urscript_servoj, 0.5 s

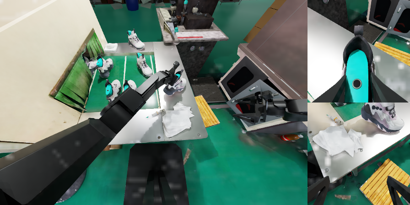R joints -53 86 90 -88 -43 43 -16, 416 -410 212, 37 67 -64, 88 -48 0, 92. L joints 40 4 -43 55 25 -12 -32, 682 -130 160, 54 -63 -55, -75 -66 2, 35. Torso joints 13. Base. Camera 219 25 616, 49 0 -87, 0 -100 0
servoj([-0.9303, 1.5038, 1.5790, -1.5392, -0.7591, 0.7516, -0.2728]) # right
rq_move(22) # right
servoj([0.6950, 0.0664, -0.7533, 0.9608, 0.4309, -0.2071, -0.5619]) # left
rq_move(166) # left
set_torso([0.013])
set_base([0.000, 0.000, 0.0000])

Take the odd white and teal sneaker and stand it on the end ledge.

rq_move(19) # right
servoj([0.6093, -0.0330, -0.8014, 1.0261, 0.4416, -0.1987, -0.3263]) # left
rq_move(220) # left
set_base([0.000, 0.000, 0.0003])
